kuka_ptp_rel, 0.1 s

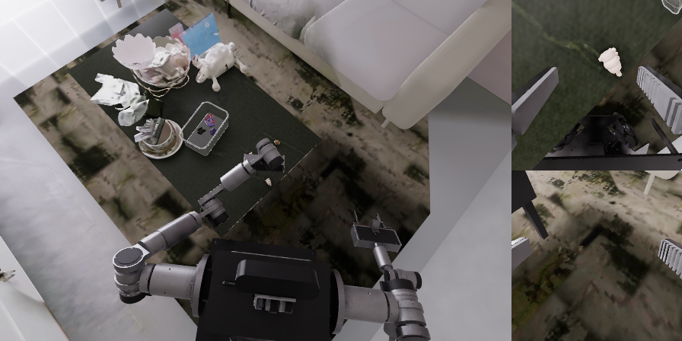R joints 65 -68 -68 -137 27 64 3, 320 -412 115, 79 -3 -61, -2 -100 2, 92. L joints -136 -121 129 -58 -12 107 -55, 458 35 95, 1 -6 -100, 5 -100 6, 59. Camera 60 49 1223, 34 2 -94, 11 -99 2

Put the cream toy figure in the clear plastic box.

L: PTP_REL {A1 0.52, A2 -0.34, A3 0.08, A4 1.17, A5 0.38, A6 -1.43, A7 -0.57}
L: GRIP(60.0)
